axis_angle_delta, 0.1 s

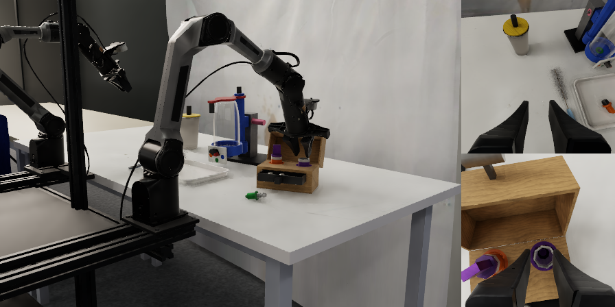R 444 -302 99, 47 15 -87, 28 -96 -2, 26. L 245 278 248, 67 -4 -74, -9 -100 -3, 25. Camera -523 -1103 349, 65 73 -20, 75 -66 0

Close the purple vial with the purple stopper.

right position: -0.7 0.4 2.5; rotation: -0.17 0.04 0.98 4.8; gripper: 2.6
left position: 0.0 0.0 0.0; rotation: -0.62 0.42 -0.66 0.1; gripper: 2.6
